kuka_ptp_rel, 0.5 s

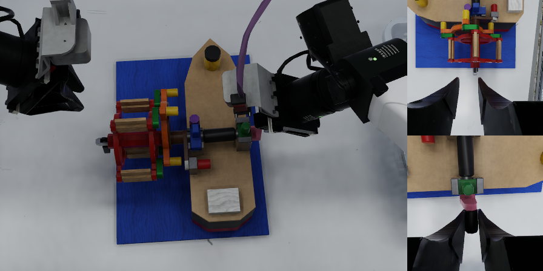R joints 24 97 81 -54 -33 -67, 312 -93 142, 4 61 -79, 99 9 12, 17. L joints -6 93 98 -81 48 72, 300 168 252, 7 -76 -65, -100 -9 0, 24. Camera 4 4 860, 37 0 -93, 2 -100 1

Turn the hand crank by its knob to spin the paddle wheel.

R: PTP_REL {A1 -0.78, A2 -0.19, A3 -0.10, A4 -0.53, A5 -0.54, A6 -1.03}
R: GRIP(27.2)
L: GRIP(23.5)
